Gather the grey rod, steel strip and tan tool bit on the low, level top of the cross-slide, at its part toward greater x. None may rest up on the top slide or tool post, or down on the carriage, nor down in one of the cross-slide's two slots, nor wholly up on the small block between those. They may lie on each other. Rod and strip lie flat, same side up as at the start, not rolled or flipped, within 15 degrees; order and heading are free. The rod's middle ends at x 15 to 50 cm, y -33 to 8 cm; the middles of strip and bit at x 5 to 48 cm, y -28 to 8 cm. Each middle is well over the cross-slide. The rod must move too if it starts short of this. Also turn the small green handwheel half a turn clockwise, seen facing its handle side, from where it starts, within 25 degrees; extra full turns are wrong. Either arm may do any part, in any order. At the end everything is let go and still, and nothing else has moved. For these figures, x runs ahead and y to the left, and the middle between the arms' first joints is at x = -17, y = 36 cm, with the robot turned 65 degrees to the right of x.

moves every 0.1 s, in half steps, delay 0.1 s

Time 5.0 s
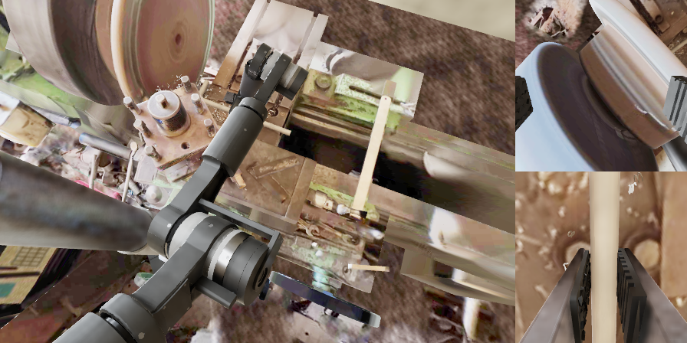C572 R485676347481597516539493592015e473597254 L443575415501600502544501410080e386464360

R517464519511498496490
R532466535519500491490
R543474545525498490490
R546492544527498489490
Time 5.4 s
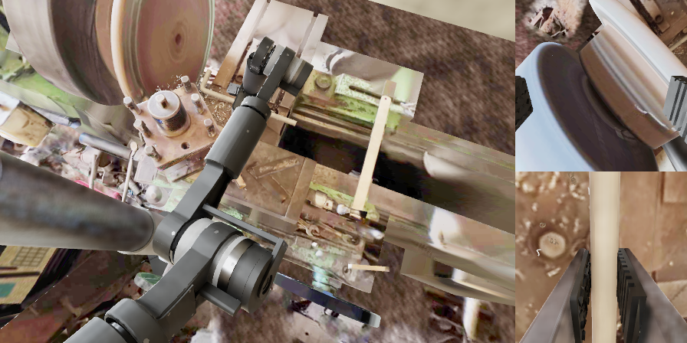C572 R489669353485596526537481591015e475598252 L443575415501600502544501410080e386464360

R547508546527500489490
R535520534519500491490e506504492
R524522524513500495490e504498497
R516520512508498497490
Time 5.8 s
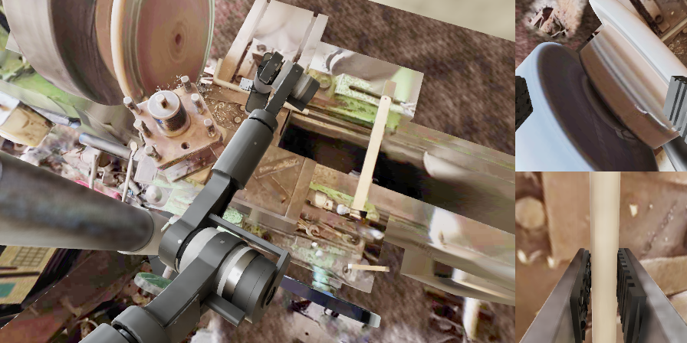C572 R498671361492591542534463586015e476600249 L443575415501600502544501410080e386464360

R505518504
R502512501
R499506502
R499502502500502500514
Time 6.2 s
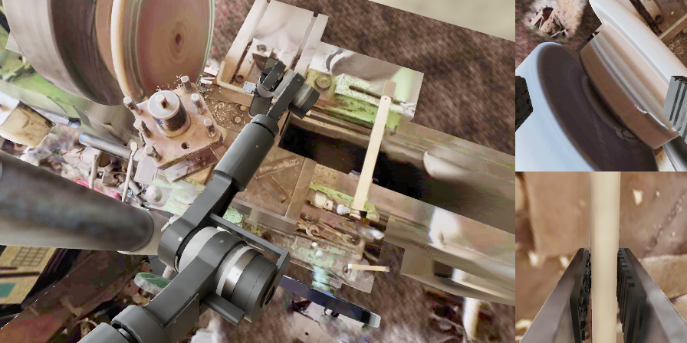C572 R500675362492590543534461586015e476600250 L443575415501600502544501410080e386464360

R499500502500502500514
R499498502500500500508
hold
hold
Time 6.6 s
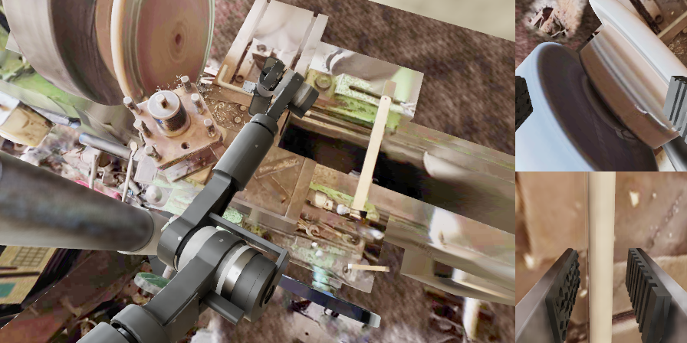C572 R499675363493590544534461586029e476600250 L443575415501600502544501410080e386464360

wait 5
R502488496
R503478495
R510452474496490500522
R519434449491484500522
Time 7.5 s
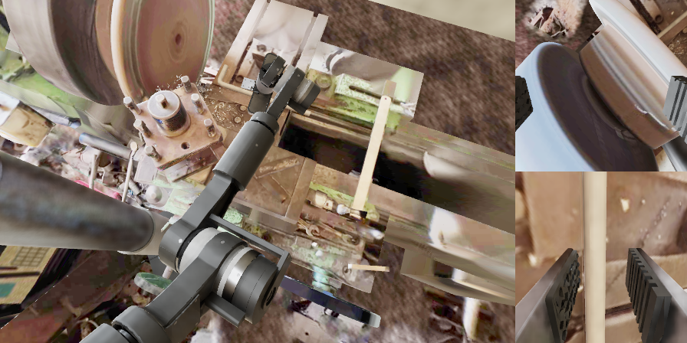C572 R499670362491590543533462586035e477600249 L443575415501600502544501410080e386464360

R535422421486474498508
R541422398479464497500
R543426385476462495500
R537430378475460493500
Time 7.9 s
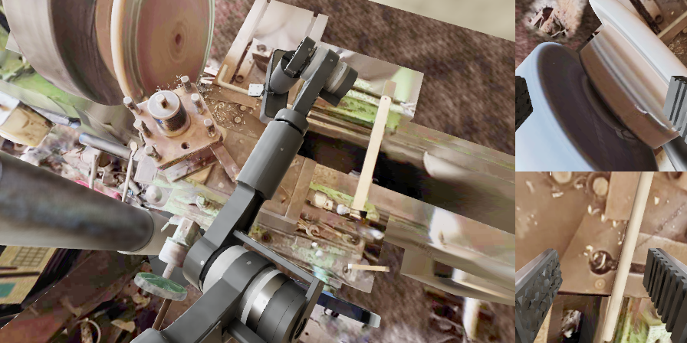C572 R503656343483595528512474596051e487595242 L443575415501600502544501410080e386464360

R531434373476460491500
R529436372476460491500
R525446377479466492500
R520450381484472492500
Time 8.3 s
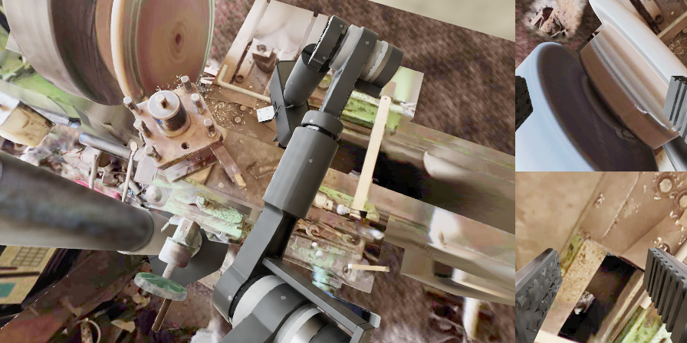C572 R508642317483598505481492598051e497590233 L443575415501600502544501410080e386464360

R512476408490482493500
R507498437495492496500
R502512468
R501516489
